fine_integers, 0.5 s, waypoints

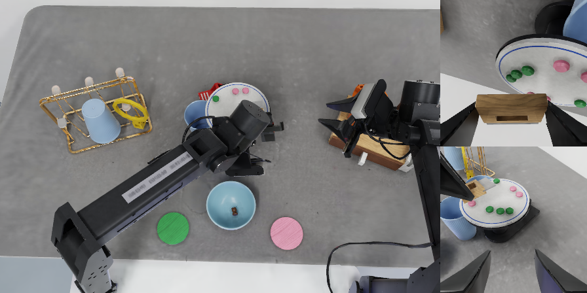R 375 -202 229, 42 76 -50, 87 -49 0, 39. L 371 -36 195, 62 -27 -74, 4 95 -32, 58. Camera -2 2 976, 37 3 -93, 2 -100 -2
37458,-20240,22877,-20325,-11874,-11673,3886,37116,-3644,19466,-950,24391,-4183,5759

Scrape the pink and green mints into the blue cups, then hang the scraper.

37503,-20221,22916,-20333,-11903,-11663,4008,37348,-3553,19652,-12192,22758,-8260,1628
